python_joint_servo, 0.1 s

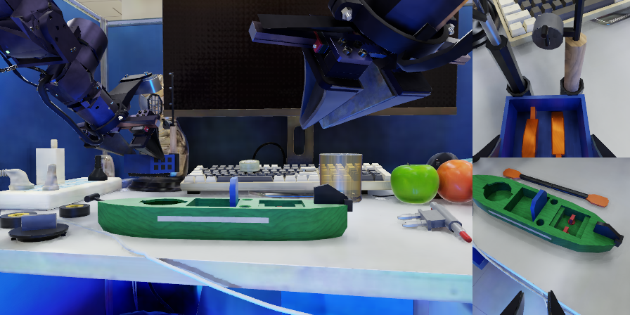R joints 55 65 35 -8 27 18, 256 -83 131, 75 30 -58, 38 -93 0, 17. L joints -14 120 88 -3 15 12, 563 136 93, 68 -43 -59, -52 -85 2, 60. Camera -33 -16 111, 100 0 -4, 0 -100 0
right.servo_j([0.960, 1.134, 0.610, -0.136, 0.477, 0.319])
right.gripper.move(0.017)
left.servo_j([-0.236, 2.098, 1.535, -0.057, 0.261, 0.213])
left.gripper.move(0.060)

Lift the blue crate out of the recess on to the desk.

right.gripper.move(0.016)
left.servo_j([-0.227, 2.144, 1.543, 0.026, 0.176, 0.144])
left.gripper.move(0.019)
